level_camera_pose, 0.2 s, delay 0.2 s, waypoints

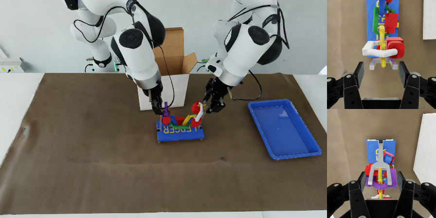R 2 650 470, 24 97 1, -7 1 100, 60. L 199 651 482, -23 97 -2, -9 0 100, 60. Camera 876, 2 82 58, 100 -2 0
R501663368524597501493501600060 L550663370477597498491500600060

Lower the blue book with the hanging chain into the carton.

R501662367524597501492501600060 L549663370476597498491500600060
